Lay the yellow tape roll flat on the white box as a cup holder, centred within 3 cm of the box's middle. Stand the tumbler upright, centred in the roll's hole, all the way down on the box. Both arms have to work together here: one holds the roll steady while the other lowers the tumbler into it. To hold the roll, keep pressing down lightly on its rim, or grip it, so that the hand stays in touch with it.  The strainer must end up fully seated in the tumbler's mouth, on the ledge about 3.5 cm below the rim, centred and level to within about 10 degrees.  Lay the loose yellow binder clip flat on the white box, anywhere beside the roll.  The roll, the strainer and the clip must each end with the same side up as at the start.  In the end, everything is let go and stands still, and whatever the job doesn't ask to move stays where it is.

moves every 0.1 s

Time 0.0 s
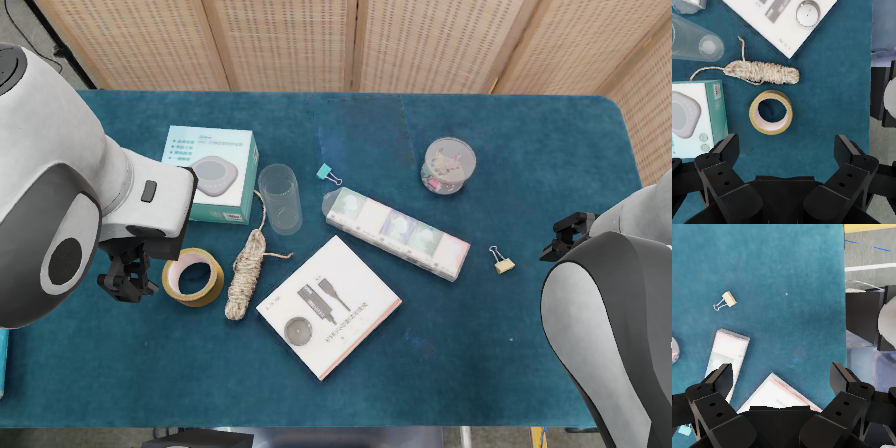C568 R571637281497600498488498401085e557551165 L446638294500600497489497401085e433550179

R505516509500509500495
R511532518500518499495
R518554530499529499487
R523573537498536499492
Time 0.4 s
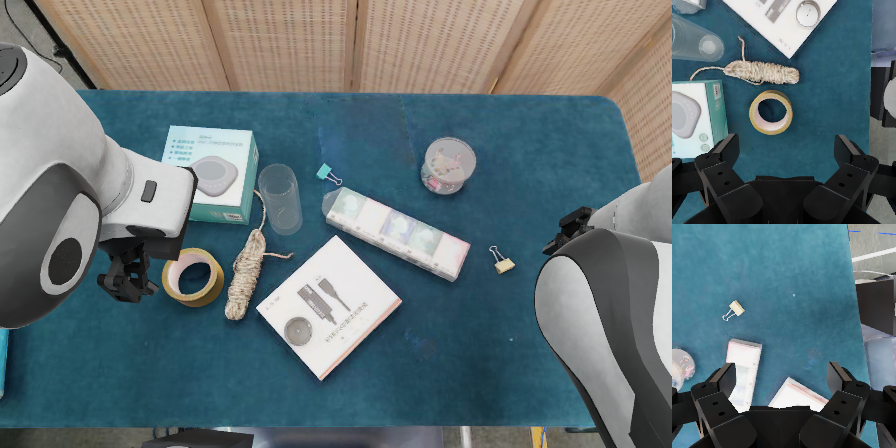C568 R574643286499600502471502404076e557549171 L446638294500600497489497401085e433550179

R525585541496541500484
R525590544496543500492
R524590545496544501485
R524588547497544501492
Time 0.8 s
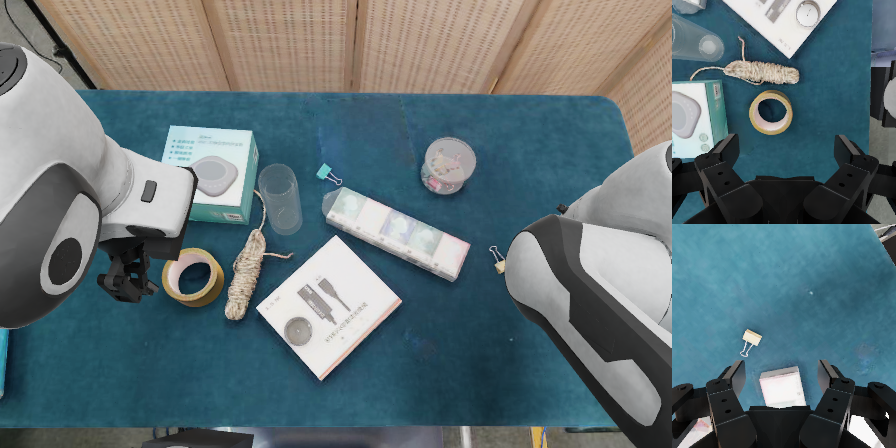C568 R581667297501600502434502425061e560543197 L446638294500600497489497401085e433550179

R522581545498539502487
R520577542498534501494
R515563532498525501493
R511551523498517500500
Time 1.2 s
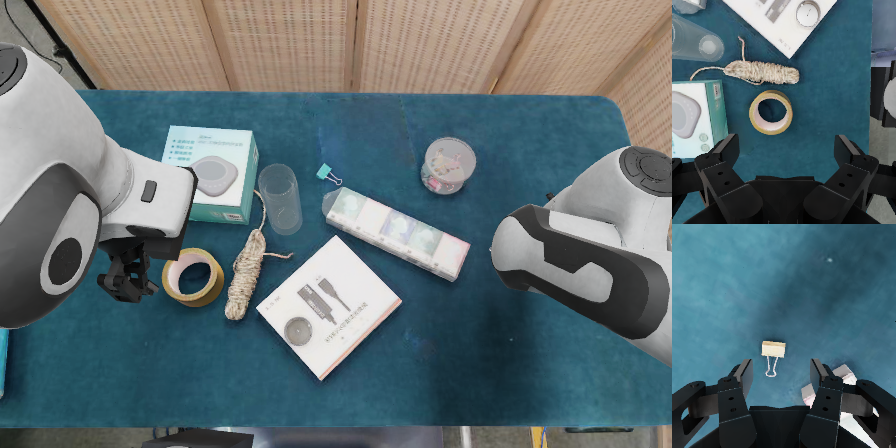C568 R586687307500600501413500451051e567546223 L446638294500600497489497401085e433550179

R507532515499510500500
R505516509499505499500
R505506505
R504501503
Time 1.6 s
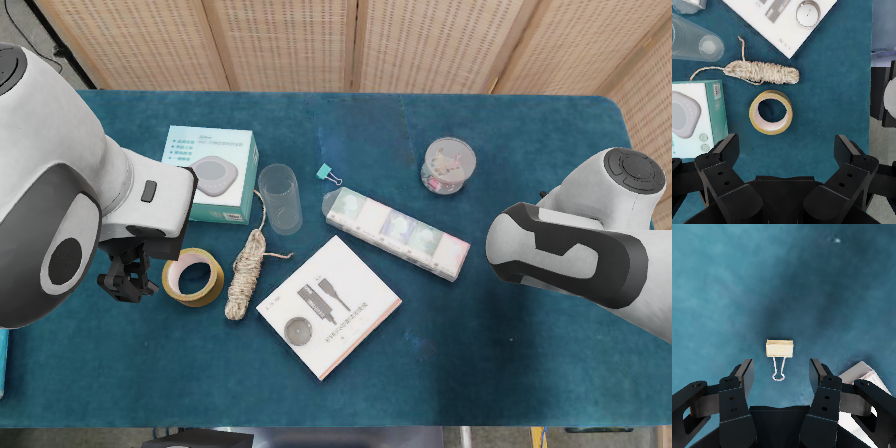C568 R587693310499600500410499456050e569549231 L446638294500600497489497401085e433550179

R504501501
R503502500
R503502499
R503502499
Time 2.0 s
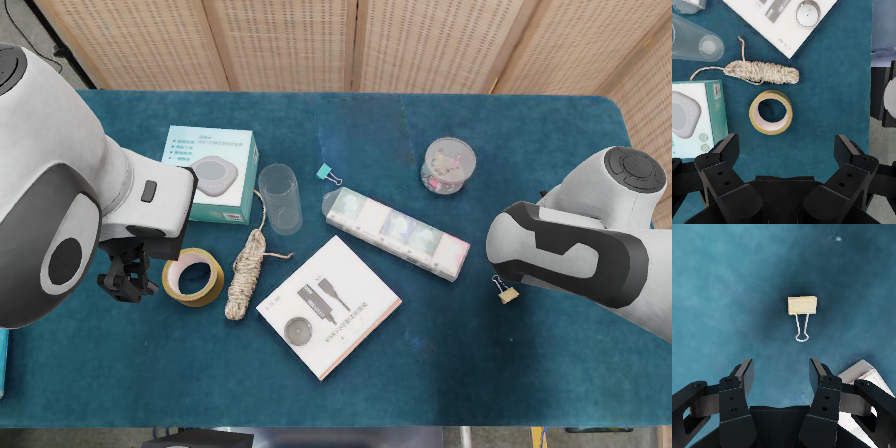C568 R587693311499600500410499456050e569549231 L446638294500600497489497401085e433550179

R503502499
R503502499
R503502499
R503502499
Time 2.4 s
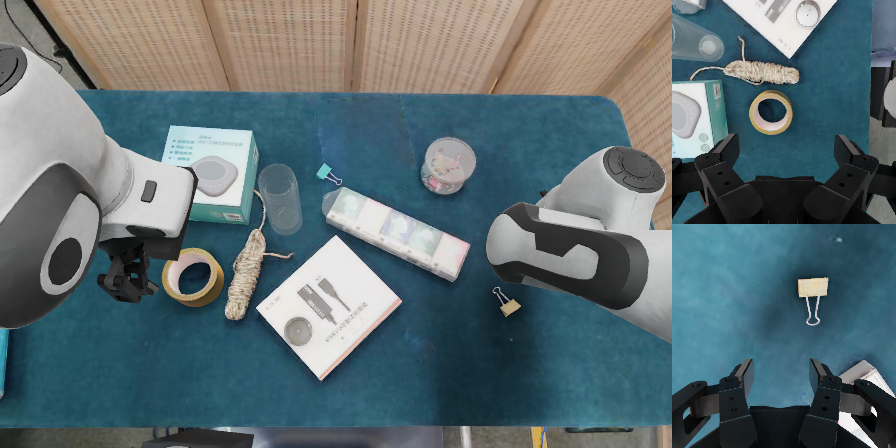C568 R588693310500600500410500456050e569549231 L446638294500600497489497401085e433550179

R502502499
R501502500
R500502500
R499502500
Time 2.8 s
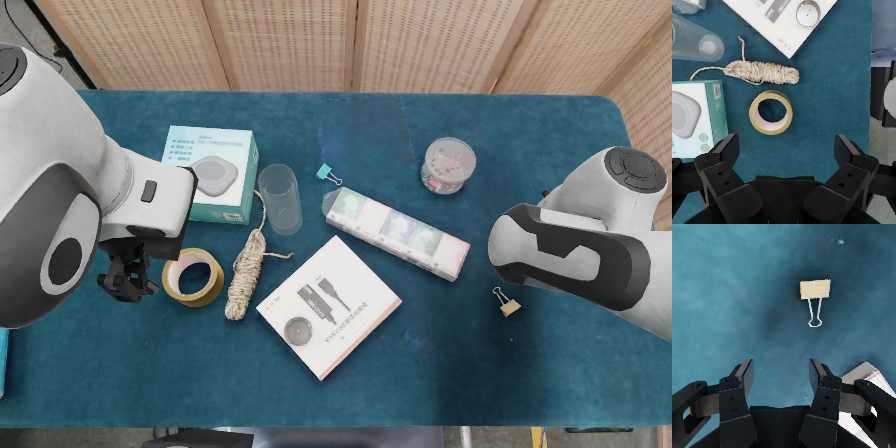C568 R588693310500600500410500457050e569549231 L446638294500600497489497401085e433550179

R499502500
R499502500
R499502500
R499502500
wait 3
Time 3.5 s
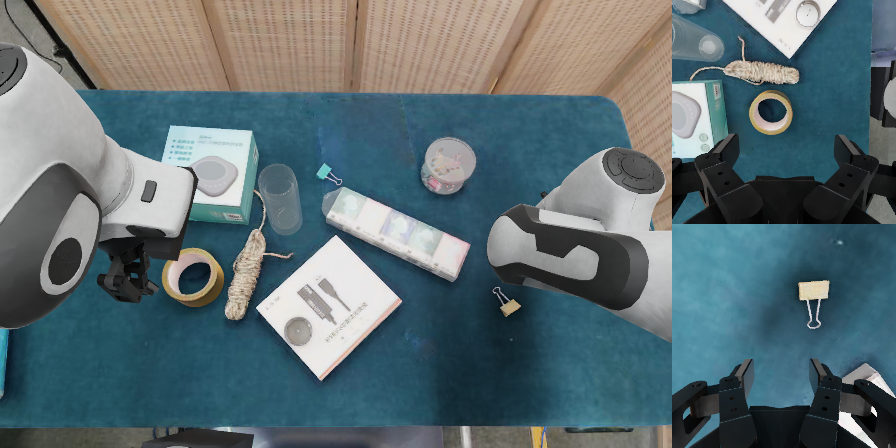C568 R588693310500600499410500457050e570549230 L446638294500600497489497401085e433550179

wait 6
R499496482500498500500
R499492463500496500500
R499492446500495500500
R498490434501493500500
R498492441503493500500
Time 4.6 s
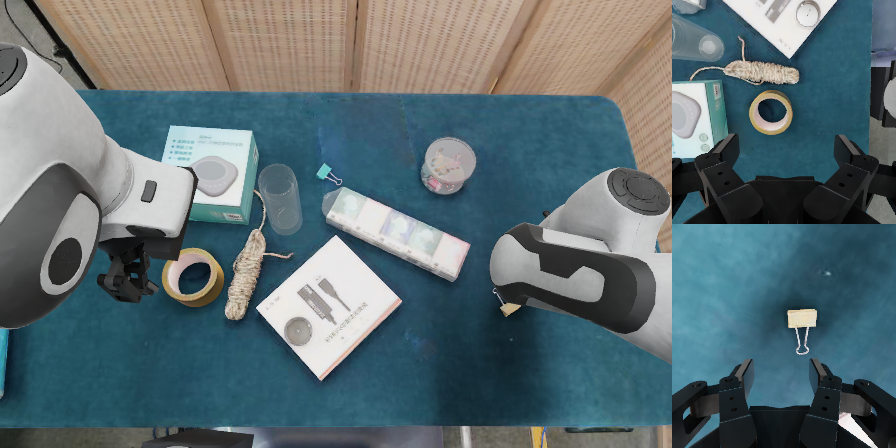C568 R588694300500600497411498454050e569547227 L446638294500600497489497401085e433550179

R497495452504494500500
R497496468504496500500
R498496480503497500500
R499495488503498501500
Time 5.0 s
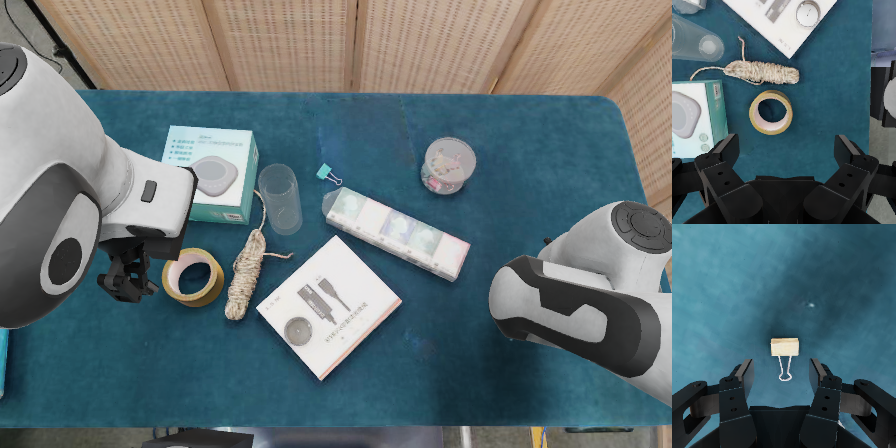C568 R588695292500600498413499451050e567545221 L446638294500600497489497401085e433550179

R500494492503498501500
R500493493503499501500
R500493492
R500493492
R500493492
R500493492
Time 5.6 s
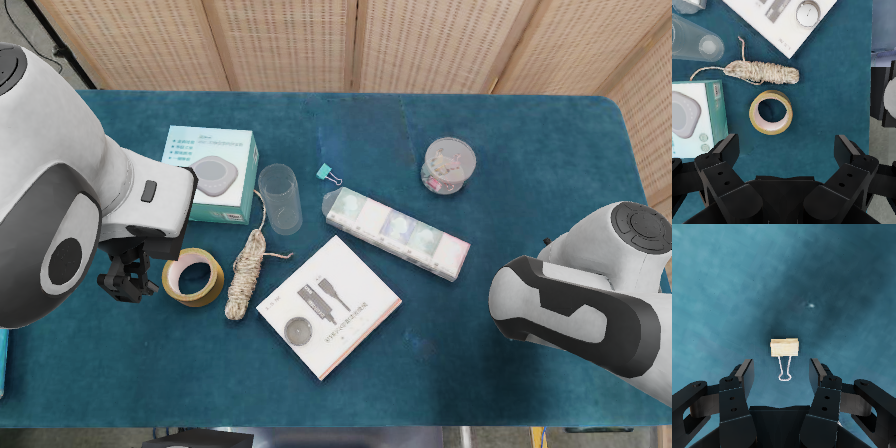C568 R588695291500600498413499451050e567545221 L446638294500600497489497401085e433550179

R500493492
R500494493
R499495494
R498497496
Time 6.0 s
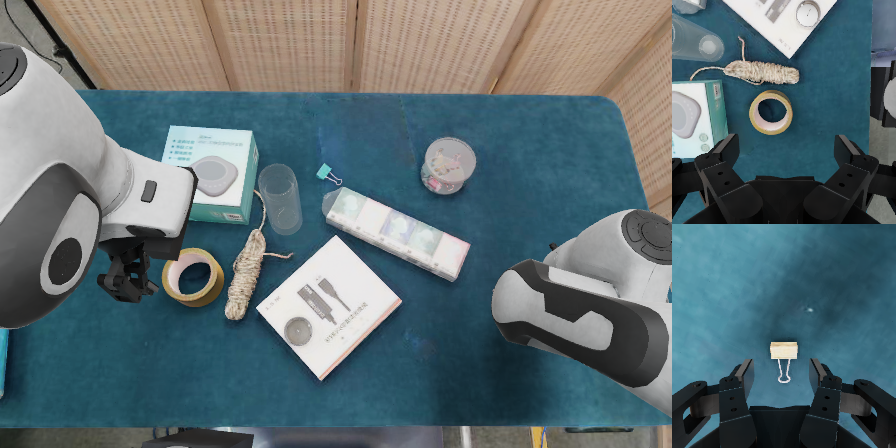C568 R588694290500600500413500451050e566545218 L446638294500600497489497401085e433550179

R498498499
R498500500
R498500500
R498501500
R498501500
R498501501
R498501501
R498501501
R498501501
R498501501
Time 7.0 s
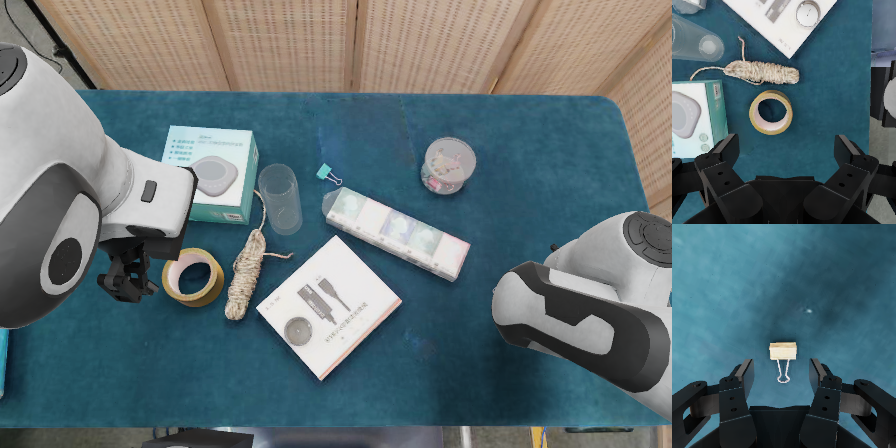C568 R588693289500600500413500451050e566544217 L446638294500600497489497401085e433550179

R498501500
R498501500
R498516500
R498530501500501500500
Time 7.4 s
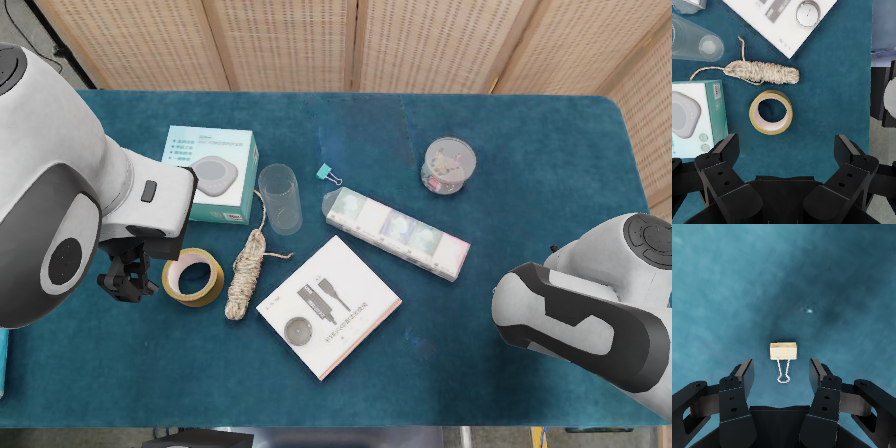C568 R588694289500600501413501451050e566545218 L446638294500600497489497401085e433550179

R498539501
R498546501
R499540502
R499531503
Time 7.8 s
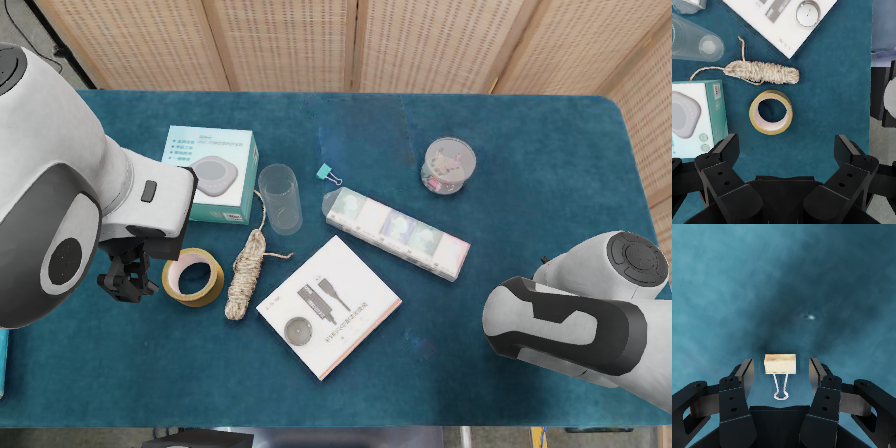C568 R588702288500600502413501451050e569547226 L446638294500600497489497401085e433550179

R499520506
R500512509
R500507510
R500507510
